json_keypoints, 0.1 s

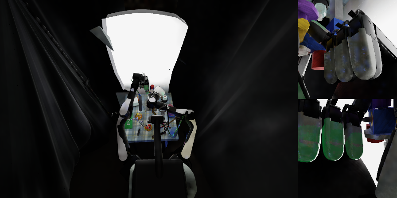R 561 4 222, 64 61 -46, -68 73 2, 27, tips 50 104 68, 59 59 79, 27 85 -5, 45 78 -12, 57 80 -32. L 563 40 249, -43 -64 -64, 86 -8 -50, 12, tips 38 -92 71, 40 -58 76, 18 -76 6, 34 -76 -8, 49 -75 -21. Camera -171 38 1256, 55 -1 -84, -1 -100 0
{"right": {"points": [484.0, -69.4, 276.5, 577.2, -12.9, 221.0, 545.2, 21.4, 222.1], "thumb": [49.5, 103.7, 68.4], "index": [58.9, 59.1, 78.7], "middle": [27.1, 84.9, -4.5], "ring": [45.0, 78.1, -12.1], "little": [56.5, 80.5, -31.7]}, "left": {"points": [615.2, 116.5, 325.3, 577.0, 38.9, 240.5, 549.3, 41.5, 256.7], "thumb": [37.6, -92.4, 70.9], "index": [39.7, -57.9, 75.8], "middle": [18.4, -76.0, 5.5], "ring": [33.6, -75.5, -7.9], "little": [48.5, -75.3, -21.1]}}

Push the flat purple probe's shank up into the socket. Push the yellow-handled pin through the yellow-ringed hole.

{"right": {"points": [484.5, -71.5, 270.0, 579.5, -17.8, 213.3, 542.5, 22.0, 215.0]}, "left": {"points": [615.1, 116.5, 325.2, 571.7, 39.4, 243.6, 554.5, 41.0, 253.7], "thumb": [37.6, -92.6, 70.9], "index": [39.7, -57.8, 75.8]}}
